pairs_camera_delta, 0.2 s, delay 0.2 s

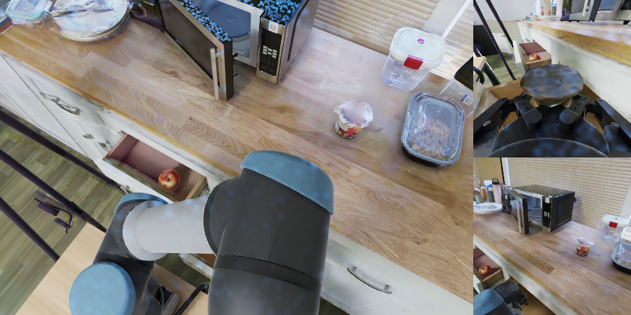R 11 198 988, -49 -44 75, 83 -49 25, 85. Camera 879, 0 -46 -89

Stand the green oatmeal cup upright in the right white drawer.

position x=-1 y=+25 z=+42 rotation rx=+0.0 ry=-0.7 rz=-1.4 grip=+1
